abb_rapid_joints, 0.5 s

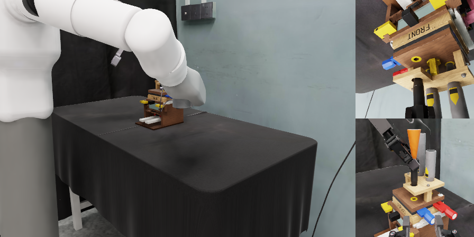R joints 56 63 -91 -95 67 -30 21, 462 -108 200, 50 87 -2, 87 -49 2, 32. L joints -112 29 116 -96 46 -30 -36, 528 33 240, 51 -30 -81, 49 87 -1, 21. Camera -209 -975 360, 61 75 -26, 77 -63 -1
T_ROB_R: MoveAbsJ [55.6,63.3,-90.9,-94.6,67.4,-30.2,21.4], vmax, fine, tool0;
T_ROB_R: g_MoveTo 32.0;
T_ROB_L: MoveAbsJ [-112.5,29.2,116.1,-96.0,46.4,-29.6,-35.5], vmax, fine, tool0;
T_ROB_L: g_MoveTo 20.7;

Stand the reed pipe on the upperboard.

T_ROB_R: g_MoveTo 31.8;
T_ROB_L: MoveAbsJ [-111.0,28.8,116.8,-95.9,47.6,-28.3,-35.3], vmax, fine, tool0;
T_ROB_L: g_MoveTo 0.0;
